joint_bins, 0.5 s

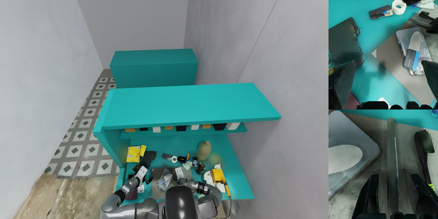R joints -32 -35 63 -12 82 24 -59, 239 -54 17, 54 14 -83, 24 -97 -1, 27. L joints -63 111 -94 -33 -74 -2 -11, 231 167 152, 52 -52 -68, -70 -71 1, 81. Camera -60 63 1131, 67 -4 -74, -6 -100 -1

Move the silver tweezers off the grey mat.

127 128 128 128 130 129 127 0 128 128 128 128 128 128 128 255
